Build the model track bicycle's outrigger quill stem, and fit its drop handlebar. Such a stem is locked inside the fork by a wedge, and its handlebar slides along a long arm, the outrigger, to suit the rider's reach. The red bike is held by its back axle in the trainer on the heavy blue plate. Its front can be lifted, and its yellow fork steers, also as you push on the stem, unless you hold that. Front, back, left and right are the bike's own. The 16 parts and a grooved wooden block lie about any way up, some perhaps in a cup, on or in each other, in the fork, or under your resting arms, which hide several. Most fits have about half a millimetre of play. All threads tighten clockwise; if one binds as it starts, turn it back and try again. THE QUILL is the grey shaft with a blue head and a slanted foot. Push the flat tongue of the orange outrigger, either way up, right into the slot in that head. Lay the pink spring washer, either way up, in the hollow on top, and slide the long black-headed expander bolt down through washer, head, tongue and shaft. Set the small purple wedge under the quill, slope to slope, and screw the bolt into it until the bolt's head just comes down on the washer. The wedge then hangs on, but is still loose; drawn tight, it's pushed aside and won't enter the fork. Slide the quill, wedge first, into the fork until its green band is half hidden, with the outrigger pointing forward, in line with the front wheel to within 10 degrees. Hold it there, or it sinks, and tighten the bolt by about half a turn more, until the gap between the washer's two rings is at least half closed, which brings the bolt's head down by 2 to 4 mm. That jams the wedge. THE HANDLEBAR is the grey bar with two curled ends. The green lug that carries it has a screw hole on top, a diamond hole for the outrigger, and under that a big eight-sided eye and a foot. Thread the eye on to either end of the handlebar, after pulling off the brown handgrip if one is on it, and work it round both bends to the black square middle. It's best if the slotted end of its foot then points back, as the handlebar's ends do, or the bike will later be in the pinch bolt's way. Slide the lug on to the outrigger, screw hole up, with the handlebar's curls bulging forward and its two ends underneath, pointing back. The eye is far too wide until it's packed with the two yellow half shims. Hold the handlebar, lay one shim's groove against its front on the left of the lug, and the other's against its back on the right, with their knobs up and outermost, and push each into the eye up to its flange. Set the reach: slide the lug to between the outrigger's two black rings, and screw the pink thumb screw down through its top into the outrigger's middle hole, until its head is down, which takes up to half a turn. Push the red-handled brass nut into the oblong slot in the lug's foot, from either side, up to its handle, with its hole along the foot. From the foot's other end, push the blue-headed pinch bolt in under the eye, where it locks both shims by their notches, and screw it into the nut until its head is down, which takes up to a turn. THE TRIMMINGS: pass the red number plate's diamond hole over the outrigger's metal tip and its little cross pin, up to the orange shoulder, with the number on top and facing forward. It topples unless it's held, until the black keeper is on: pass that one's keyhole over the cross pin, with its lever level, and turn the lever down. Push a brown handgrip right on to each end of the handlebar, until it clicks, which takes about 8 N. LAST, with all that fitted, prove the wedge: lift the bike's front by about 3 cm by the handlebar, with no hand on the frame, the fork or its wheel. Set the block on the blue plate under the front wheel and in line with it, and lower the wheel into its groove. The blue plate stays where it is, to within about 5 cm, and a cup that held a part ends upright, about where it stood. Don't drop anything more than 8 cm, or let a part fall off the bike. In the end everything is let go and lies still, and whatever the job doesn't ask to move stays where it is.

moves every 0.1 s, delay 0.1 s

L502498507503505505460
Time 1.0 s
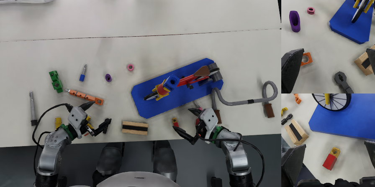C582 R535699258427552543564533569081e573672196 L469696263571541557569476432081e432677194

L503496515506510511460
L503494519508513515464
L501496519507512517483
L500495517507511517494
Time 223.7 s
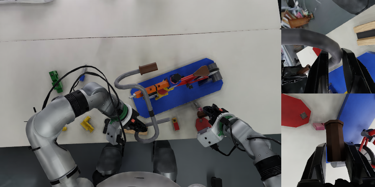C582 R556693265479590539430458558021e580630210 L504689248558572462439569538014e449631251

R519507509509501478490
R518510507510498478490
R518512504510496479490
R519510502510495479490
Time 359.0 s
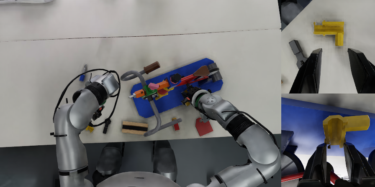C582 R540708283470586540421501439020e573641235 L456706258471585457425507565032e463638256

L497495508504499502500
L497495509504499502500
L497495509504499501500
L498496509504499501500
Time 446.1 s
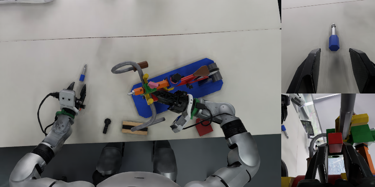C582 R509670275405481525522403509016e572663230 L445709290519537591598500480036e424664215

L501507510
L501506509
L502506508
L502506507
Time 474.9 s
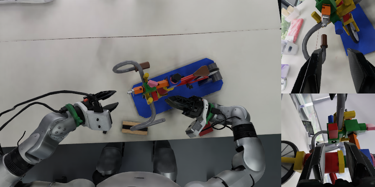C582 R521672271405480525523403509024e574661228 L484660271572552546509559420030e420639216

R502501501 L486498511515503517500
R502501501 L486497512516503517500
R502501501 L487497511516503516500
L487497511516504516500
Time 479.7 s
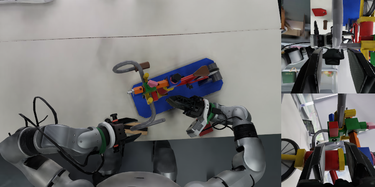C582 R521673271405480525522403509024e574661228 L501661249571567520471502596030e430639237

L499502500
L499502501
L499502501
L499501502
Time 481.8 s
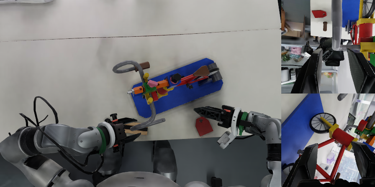C582 R544677264415546527450415487045e581639216 L500661250571568521471502596030e430639237

R526511504509502479500
R528511504508501478500
R529512501508500478500
R530512500507499477500
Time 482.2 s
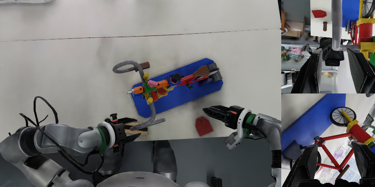C582 R553680265429562534430431481045e581634212 L500661250571568521471502596030e430639237

R531513496505498477500
R531514494504496477500
R531517490502495477500
R532518487500493477500
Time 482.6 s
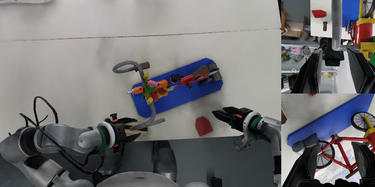C582 R563684264446576536416453474045e580629210 L500661250571568521471502596030e430639237

R532522482498493477500
R532525479498492478500
R522518485498495485500
R516520493501498487500
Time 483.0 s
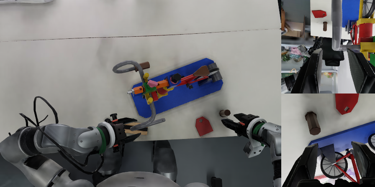C582 R572691258463588531409474467045e579626208 L500661250571568521471502596030e430639237

R514522497504502488500
R513524497504502489500
R511519498504502491500
R507515502504504493500
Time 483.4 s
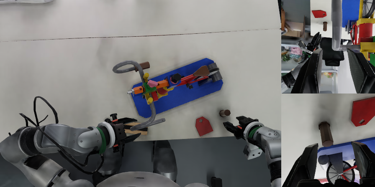C582 R576697257475590535407487466045e579626208 L500661250571568521471502596030e430639237

R503513504504505495500
R501511504504505497500
R502510504503504498500
R502509503503504498500
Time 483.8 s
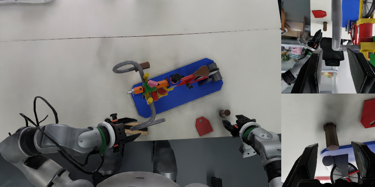C582 R576701259481589541405493470045e579628209 L500661250571568521471502596030e430639237

R502509503503504497500
R502509503503505497500
R501508501502503498500
R502505499
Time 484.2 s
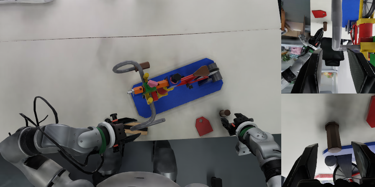C582 R576703261485588545404497474045e580629209 L500661250571568521471502596030e430639237

R502504498
R502503498
R502503497
R502503497
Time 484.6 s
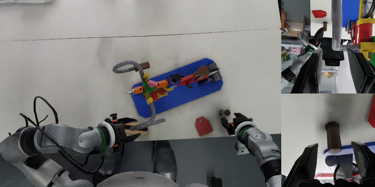C582 R576703261485587546403498474045e580630209 L500661250571568521471502596030e430639237

R502503498
R502502499
hold
hold
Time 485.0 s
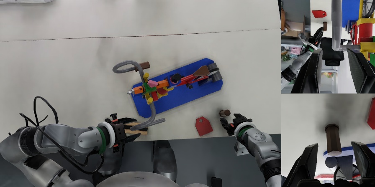C582 R576704260485588546403497475045e580630209 L500661250571568521471502596030e430639237

hold
hold
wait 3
R498506505
R497510509500500498500
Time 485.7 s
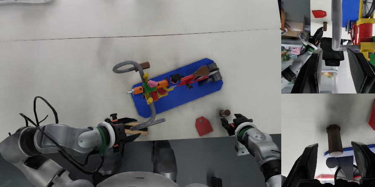C582 R577705261486588546403498475045e580630209 L500661250571568521471502596030e430639237

R498511511501500497500
R501506510502500496500
R501505508
R500504507
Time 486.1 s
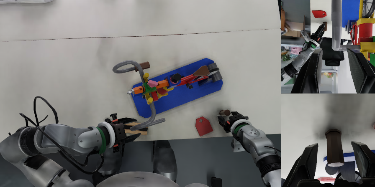C582 R576709263488588546403500475045e581636211 L500661250571568521471502596030e430639237

R499504507
R499503506
R499503506
R499503507
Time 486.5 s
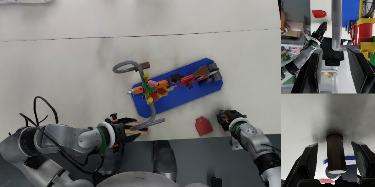C582 R575711264489588546403500475045e582638212 L500661250571568521471502596030e430639237

R499501506
R500499504
R500497503
R499497504
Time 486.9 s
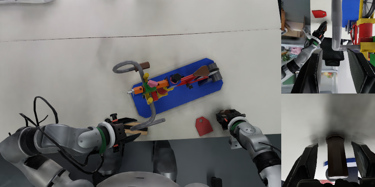C582 R575713265489588546403501475045e582640212 L500661250571568521471502596030e430639237

R499497503
R499497503
R499498503
R499498502
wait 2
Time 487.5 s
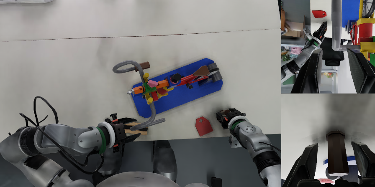C582 R575712266489588547403501475045e582640212 L500661250571568521471502596030e430639237

R500500500500500501460
R500500500500500500460
R500500500500500500470
R500500500500500500480
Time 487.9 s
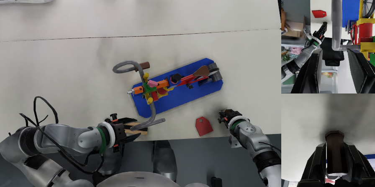C582 R575712266489588547403501475021e582640212 L500661250571568521471502596030e430639237

R500500500500500500480
R500500500500500500480
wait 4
L505503502501500498500
L509506504501499496500
L511506506501499494500
L508504505501499496500
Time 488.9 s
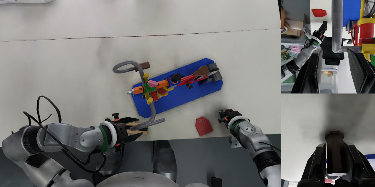C582 R575712266489588547403501475021e582640212 L502663250572566521470503595030e430641238

L506503503
L506502502
L507504501
L506504501
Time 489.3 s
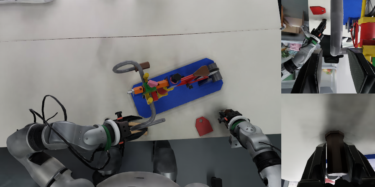C582 R575712266489588547403501475021e582640212 L504664251574564521470503595030e431643239

L505503502
L506503502
L504502501
L503501501e503506503
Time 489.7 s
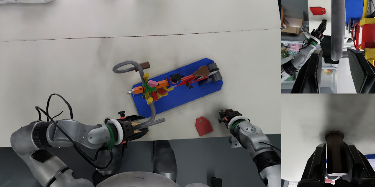C582 R575712266489588547403501475021e582640212 L506666252574564521470503595030e433644241

Le502505502
hold
hold
hold
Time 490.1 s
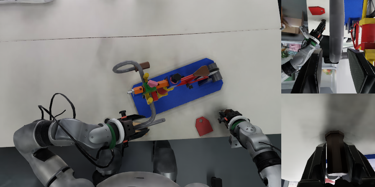C582 R575712266489588547403501475021e582640212 L506666252574564522469502595030e433645242

hold
hold
L500500499500501500470
L500500499500501500470
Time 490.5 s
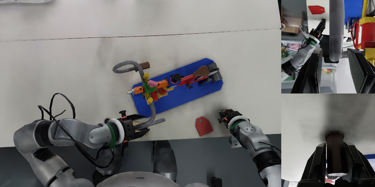C582 R575712266489588547403501475021e582640212 L506666252574564522469502595023e433646242

L500500500500500500485
L500500501501500500489
L500500500500500500489
L500500500500500500490
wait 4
R500491500
R500482500
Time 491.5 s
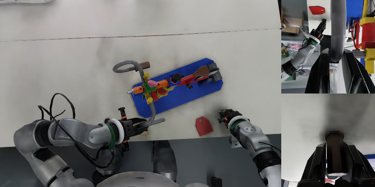C582 R576712266489588547403501475021e582639212 L506666252574564522470502595012e433646242

R499472497495501504490
R498469495491502508490
R493471492488503514490
R490474491487504517490
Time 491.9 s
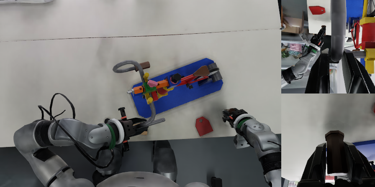C582 R575702265485590542403496475021e581634211 L506666252574564522470502595012e433646242

R482477493489503520490
R477478495492502521490
R470481497494500523490
R468481499496499523490
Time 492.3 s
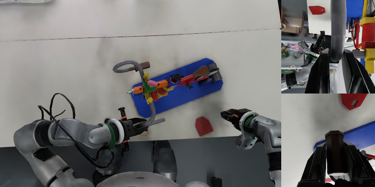C582 R570694263466589532406472479021e581633212 L506666252574564522470502595012e433646242

R467482501498497523490
R467483500499496523490
R468485500500496523490
R469486499500496523490
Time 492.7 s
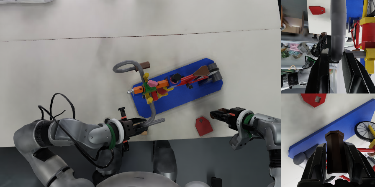C582 R559689263443577527418448477021e581635213 L506666252574564522470502595012e433646242

R471488497500496524490
R474490494500496524490
R478493492499497524490
R479495491497498524490
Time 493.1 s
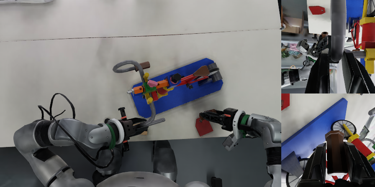C582 R548685261421557523439425473021e581638214 L506666252574564522470502595012e433646242

R482497492496500523490
R484499492494501523490
R485501495493502522490
R485502498492503522490
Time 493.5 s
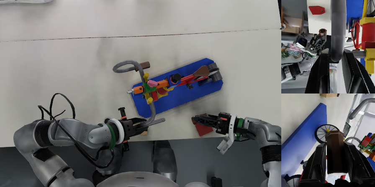C582 R543685258410538520458412478021e582642215 L506666252574564522470502595012e433646242

R485503501490504521490
R484503502489504521490
R482503504489503521490
R480501505489503521490
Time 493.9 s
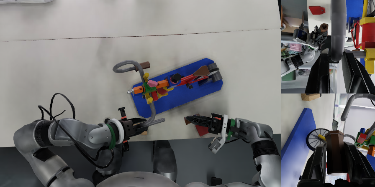C582 R537687258403517520481403489021e581651218 L506666252574564522470502595012e433646242

R480500506489502519490
R482499506490501517490
R484499505492500514490
R487498503494500510490
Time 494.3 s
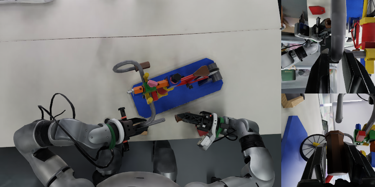C582 R530688260402499521501400500021e578658222 L506666252574564522470502595012e433646242

R489497501495500507490
R490497500497500506490
R489497500497500506490
R489497499497500505490
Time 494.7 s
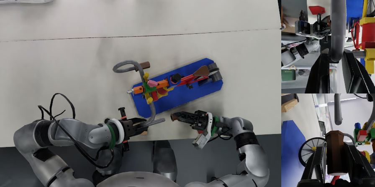C582 R527688261402493521508400505021e576661223 L506666252574564522470502595012e433646242

R489496499497500505490
R491496499498499505490
R493496499499499504490
R496497499499500503490
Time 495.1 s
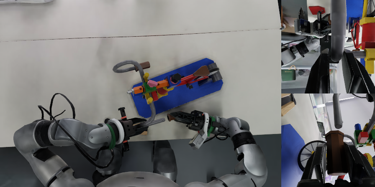C582 R524688261403491521511401507021e576662223 L506666252574564522470502595012e433646242

R497497500
R498497500
R498497500
R498497500
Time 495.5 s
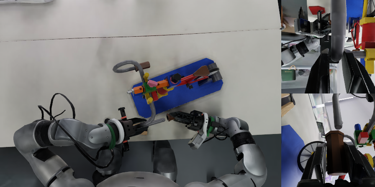C582 R524688261403490521512401507021e576663223 L506666252574564522470502595012e433646242

R498498499
hold
hold
hold
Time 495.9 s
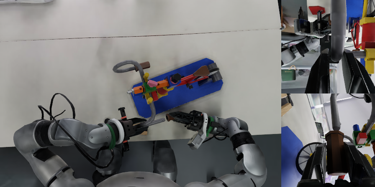C582 R523687260403489521513401508021e576663223 L506666252574564522470502595012e433646242

hold
R499498498500499500490
R498496496
R498496497
R500498500
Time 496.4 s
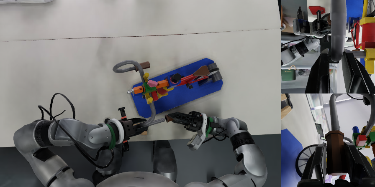C582 R522687259403488520514401508021e576663223 L506666252574564522470502595012e433646242

R501498501
R502499501
R502499501
R502500501
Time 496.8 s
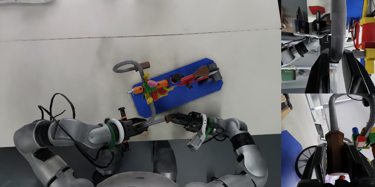C582 R522686259403488520514401508021e576662223 L506666252574564522470502595012e433646242

R501500501
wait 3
R499500500
R497499499
R494498498
R492497497
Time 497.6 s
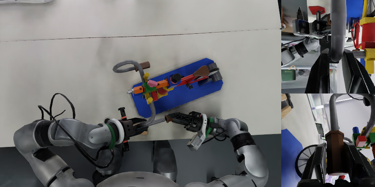C582 R522686259403489520513401508021e576662222 L506666252574564522470502595012e433646242

R491497498
R491497498
R493497498
R493498498
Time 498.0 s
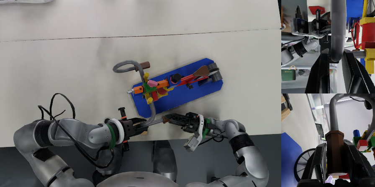C582 R519686259403489520513401508021e576662221 L506666252574564522470502595012e433646242

R492498498
R493498498
R492498497
R491498496
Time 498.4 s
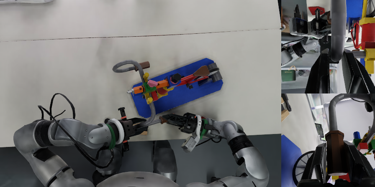C582 R518686258403489521513401507021e577662221 L506666252574564522470502595012e433646242

R492498497
R492498497
R491498496
R490498496
